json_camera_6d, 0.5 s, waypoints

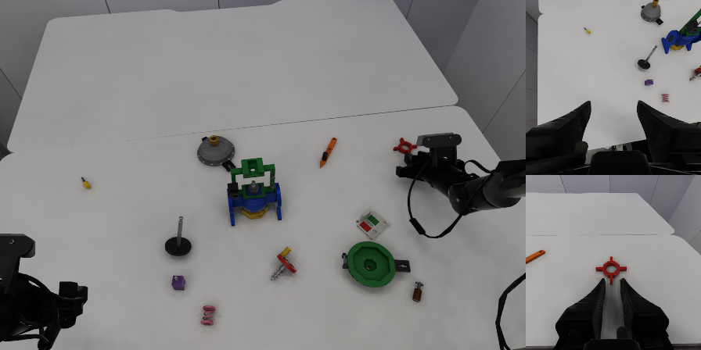R 358 -42 871, -11 -37 92, 99 -10 8, 21. L -295 169 517, 0 13 99, 100 0 -1, 72. Camera 688, 0 -60 -80
{"right": {"position": [0.358, -0.042, 0.871], "rotation": [-0.064, -0.922, -0.382, 0.992, -0.100, 0.075], "gripper": 0.021}, "left": {"position": [-0.295, 0.169, 0.517], "rotation": [0.003, -0.992, 0.127, 1.000, 0.003, -0.005], "gripper": 0.072}}

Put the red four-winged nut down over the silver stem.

{"right": {"position": [0.355, -0.048, 0.882], "rotation": [-0.070, -0.915, -0.398, 0.991, -0.109, 0.077], "gripper": 0.021}, "left": {"position": [-0.295, 0.169, 0.517], "rotation": [0.004, -0.992, 0.128, 1.000, 0.003, -0.008], "gripper": 0.073}}
